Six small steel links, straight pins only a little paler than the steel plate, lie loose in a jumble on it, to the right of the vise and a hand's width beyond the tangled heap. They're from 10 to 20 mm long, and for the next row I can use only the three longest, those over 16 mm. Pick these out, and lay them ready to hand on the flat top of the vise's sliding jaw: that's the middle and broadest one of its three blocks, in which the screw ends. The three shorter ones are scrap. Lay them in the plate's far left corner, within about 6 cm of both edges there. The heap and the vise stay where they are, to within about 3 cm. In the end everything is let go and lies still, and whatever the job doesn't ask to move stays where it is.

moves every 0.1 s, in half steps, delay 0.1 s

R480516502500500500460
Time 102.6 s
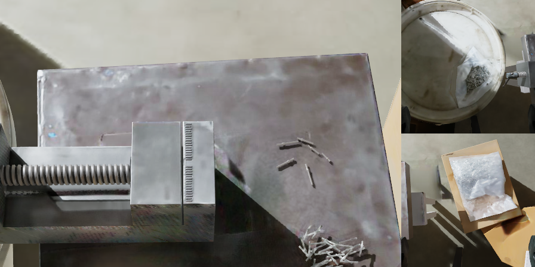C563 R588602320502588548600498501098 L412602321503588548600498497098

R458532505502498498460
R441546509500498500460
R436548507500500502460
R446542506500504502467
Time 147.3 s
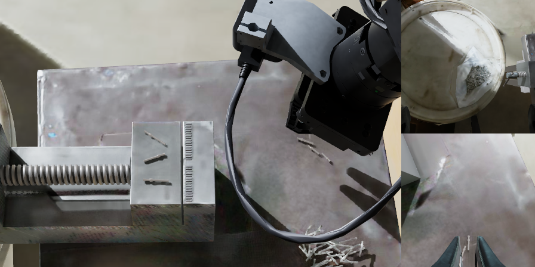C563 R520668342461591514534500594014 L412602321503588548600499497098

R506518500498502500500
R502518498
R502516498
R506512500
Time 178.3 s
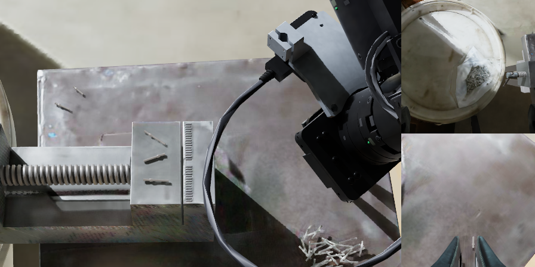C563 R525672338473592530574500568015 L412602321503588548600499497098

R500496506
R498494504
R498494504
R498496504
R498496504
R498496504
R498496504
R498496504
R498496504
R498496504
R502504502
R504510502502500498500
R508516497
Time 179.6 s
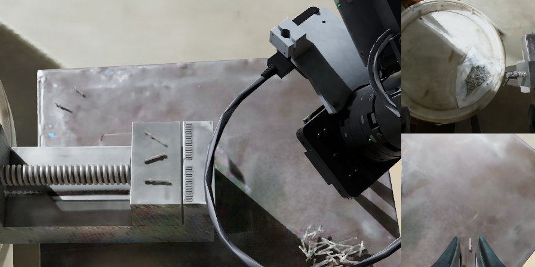C563 R525672339472591531574500567015 L412602321503588548600499497098

R509524493498502494500
R511528489498500494500
R511530487496500494500
R509530485496500494500
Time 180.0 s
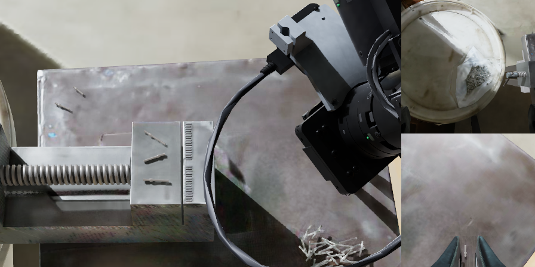C563 R526673340473590533574498567015 L412602321503588548600499497098

R507526485496500496500
R505524484494498498500
R505520484
R503518484
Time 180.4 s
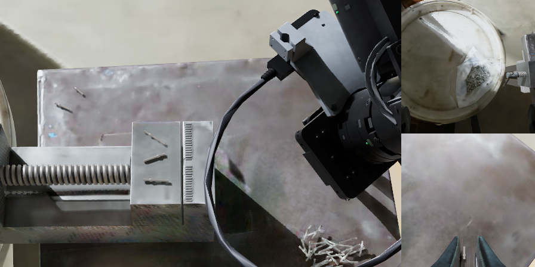C563 R526675340473591533575498567015 L412602321503588548600499497098

R505516486
R505516486
R505516486
R505516486
R505516486
R503512488
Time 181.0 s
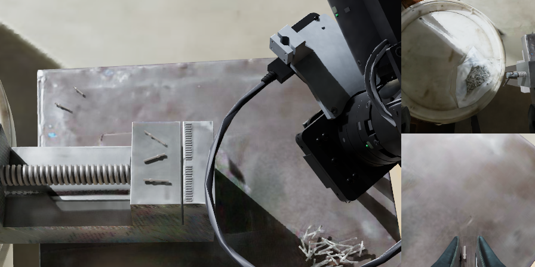C563 R526676339474591532575498567015 L412602321503588548600499497098

R501506492
R501506492
R501506492
R501506492
R501506492
R501506492
R501506492
R501506492
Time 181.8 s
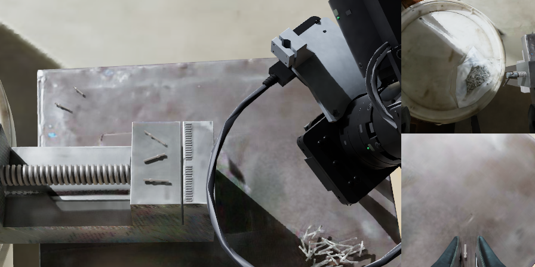C563 R526676339474591532575498567015 L412602321503588548600499497098

R501506492
R501506492
R501506492498500498495
R501506492498500498495
R502506494500500498495
R502506494500500498495
R504506496500500496495
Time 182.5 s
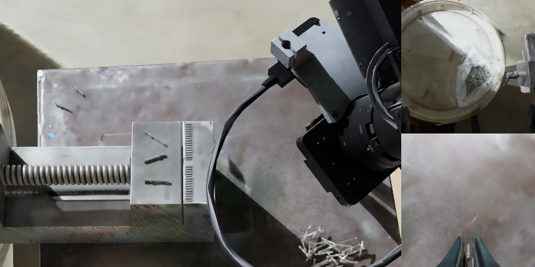C563 R526676339472591531574500567008 L412602321503588548600499497098

R506504496500500496495
R499478510508500497500
R492452523514500501500
R485426533522500504500
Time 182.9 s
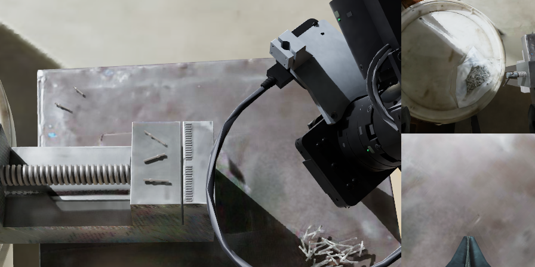C563 R525676338471591531574501567001 L412602321503588548600499497098

R477400542529500508500
R467404543520500504507
R463418541510500499500
R442434547508498499500
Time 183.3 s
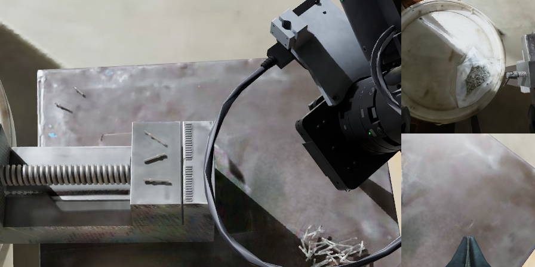C563 R524669341471589534574499567001 L412602321503588548600499497098

R422448554508498501500
R416460553506498504500
R416464551508500503500
R412460553508500505500
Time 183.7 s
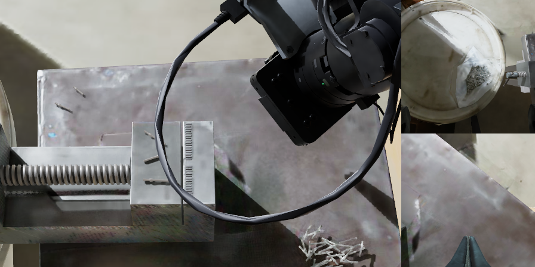C563 R515665348470590533572498569001 L412602321503588548600499497098

R414462551508500505500
R409462543508502505500
R407462536508502505500
R404462530508500505500
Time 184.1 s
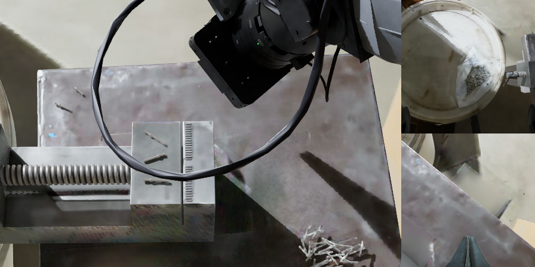C563 R503663355469589534572499570001 L412602321503588548600499497098

R403460522508500505500
R403460514508502505500
R402460508508502505500
R400474504508502505500
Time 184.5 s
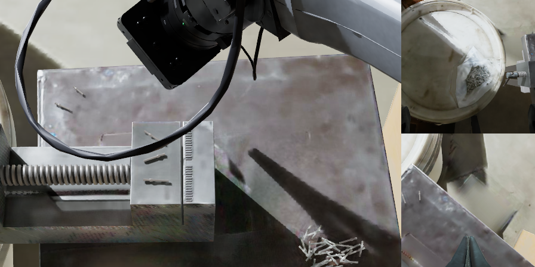C563 R489661357467588534570499571001 L412602321503588548600499497098

R402488504506502505500
R414496503506502505500
R440516499504504504500
R464526499504504502500
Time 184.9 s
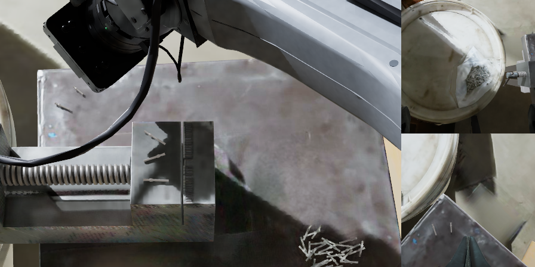C563 R476663357466588533569500572001 L412602321503588548600499497098

R474526502506504502500
R482530499
R485534491
R487524489
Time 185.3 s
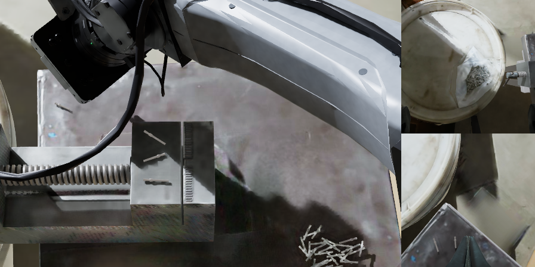C563 R473668358465587535570499571001 L412602321503588548600499497098

R489520491500502498500
R490514495
R490516495
R492520495500502498500
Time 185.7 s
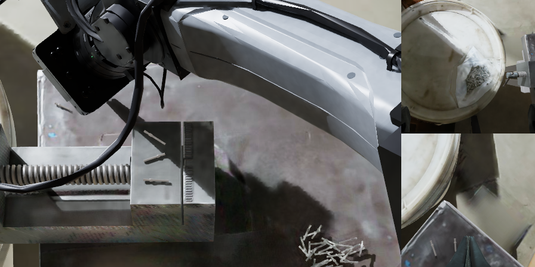C563 R473672357465587535570499571001 L412602321503588548600499497098

R494520495
R494518496498502498500
R492512497
R492506499
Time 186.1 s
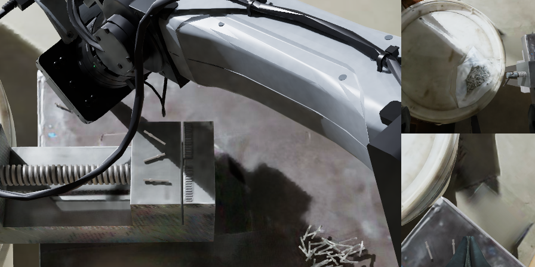C563 R474675357467588534570499571001 L412602321503588548600499497098

R490498499
R490496499
R490496499
R490496499
R490496499
R490496499
R490496499
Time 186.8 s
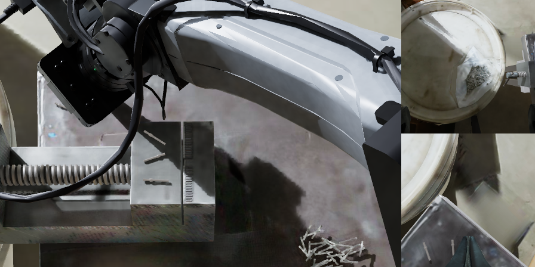C563 R474676357467588534570500571001 L412602321503588548600499497098

R490496499
R490496499
R490496499
R490496499
R492496499
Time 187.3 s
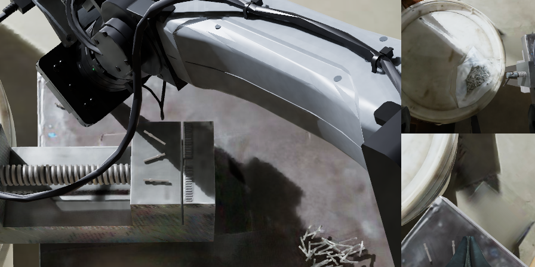C563 R473676357467588534571500571001 L412602321503588548600499497098

R496496500
R498496502
R498496502
R498496502
R500496502
R500496502
R500496502
R500496502
R500496502
R500496502
R500496502502498502514
R500496502502498502513
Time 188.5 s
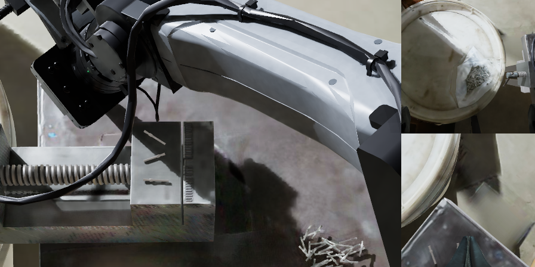C563 R472676356467588534571500571003 L412602321503588548600499497098

R500496502502498500508
hold
R495466508506498505500
R487438515513496509500
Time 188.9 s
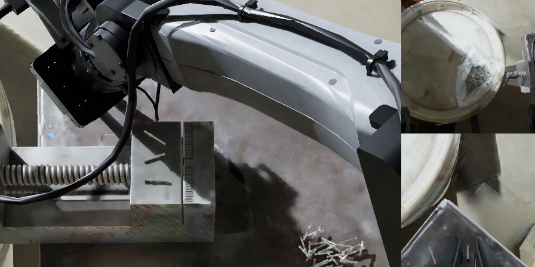C563 R472675357466588534571500571013 L412602321503588548600499497098

R482408520517494513500
R478380524523494516500
R509390507513488509500
R543402490502484502500
R541416491500486502500
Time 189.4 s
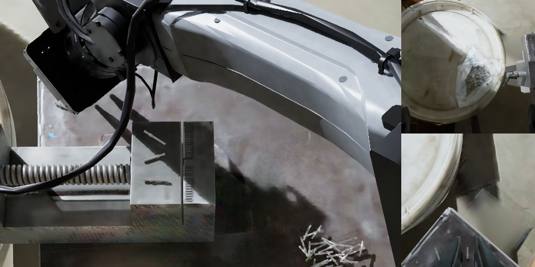C563 R472670357465587535569499572013 L412602321503588548600499497098

R553426490502482504500
R575442486502480502500
R579448482500480502500
R581444483502478502500
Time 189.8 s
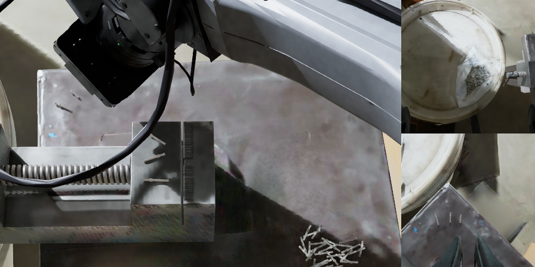C563 R481663354464588530563499577013 L412602321503588548600499497098

R582444477502476502500
R576450476502476502500
R580454473502476502500
R582456471502476502500
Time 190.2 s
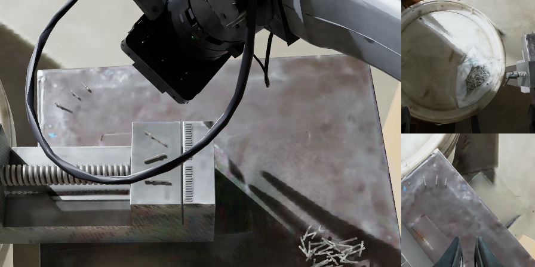C563 R492660352463589527558499582013 L412602321503588548600499497098

R578458472502476502500
R578456474504476504500
R582458471504474504500
R572464472504476502500
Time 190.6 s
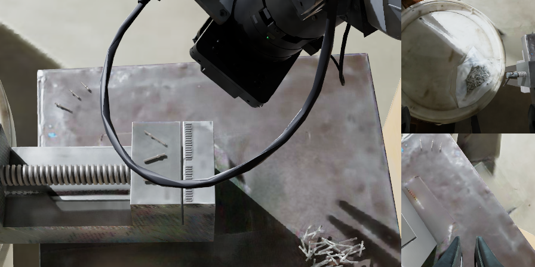C563 R504657348463590522550500586013 L412602321503588548600499497098

R563472481508478503500
R555482484510480505500
R543486486509484507500
R527494490504490506500
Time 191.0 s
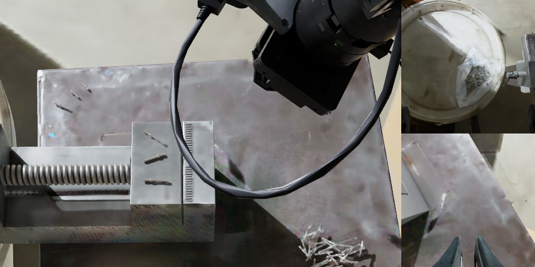C563 R514657346463591519544499590013 L412602321503588548600499497098

R513500489502494504500
R509506487
R509510487498496502500
R511510487
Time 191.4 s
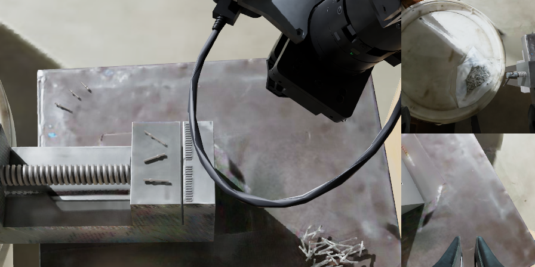C563 R515659345463591519542498591013 L412602321503588548600499497098

R509510489498498502500
R509516487496498500500
R509520487
R511522489
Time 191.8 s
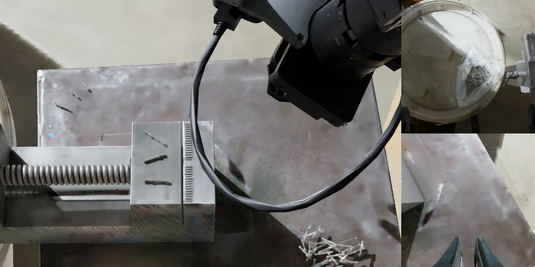C563 R515660345463591519542498591013 L412602321503588548600499497098

R511522489
R511516489
R509512489
R509510491
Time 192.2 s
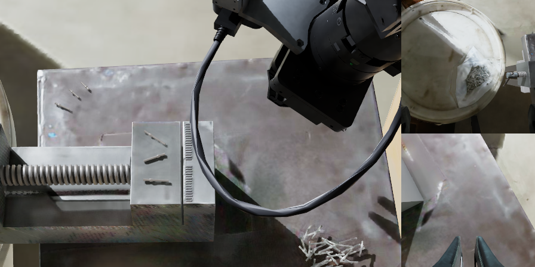C563 R516661345463591518542499591013 L412602321503588548600499497098

R509510491
R509510491
R509510491
R509510491
R507506491
R506500496
R504496500
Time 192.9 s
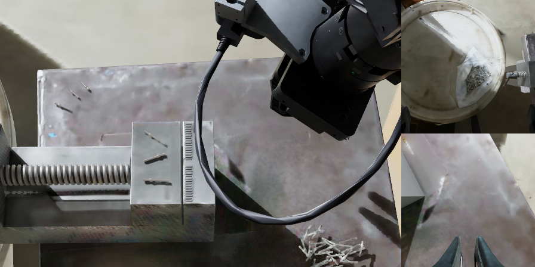C563 R516663343463592517541500591013 L412602321503588548600499497098

R502494502
R502492502
R502492502
R502492502
R502492502
R502492502
R500494502
R500494500
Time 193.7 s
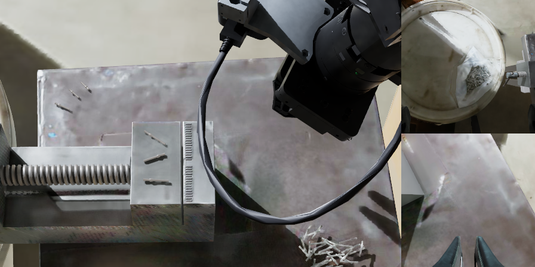C563 R517663343463591517541500591013 L412602321503588548600499497098

R498494500
R500494500
R500494500
R500494500
R500494500
R500494500
R500494500
R500494500
R500494500
R500494500
R500494500
R500494500
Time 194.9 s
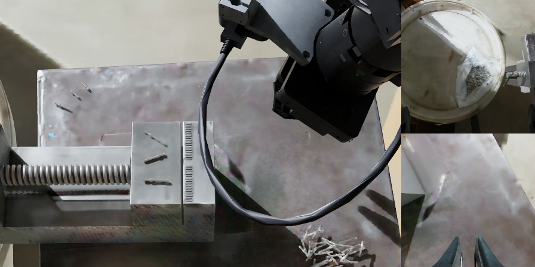C563 R517663343463591516541501591013 L412602321503588548600499497098

done
